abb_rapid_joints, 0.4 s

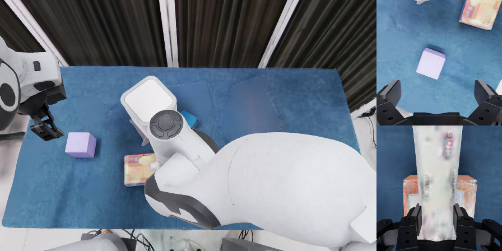R joints 26 8 21 -149 -6 155 84, 297 71 71, -2 -1 -100, -98 -20 2, 35. L joints 21 -37 -2 -152 -2 115 38, 328 354 302, 0 0 -100, -90 -44 0, 85. Camera 123 14 864, 36 3 -93, 10 -100 0
T_ROB_R: MoveAbsJ [25.6,7.7,20.7,-148.8,-5.7,155.1,84.5], vmax, fine, tool0;
T_ROB_R: g_MoveTo 34.7;
T_ROB_L: MoveAbsJ [20.6,-37.5,-2.5,-152.3,-1.8,114.9,38.3], vmax, fine, tool0;
T_ROB_L: g_MoveTo 84.9;

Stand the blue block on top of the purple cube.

T_ROB_R: MoveAbsJ [26.7,7.4,19.6,-149.6,-6.1,156.3,86.3], vmax, fine, tool0;
T_ROB_R: g_MoveTo 62.4;
T_ROB_L: g_MoveTo 85.0;
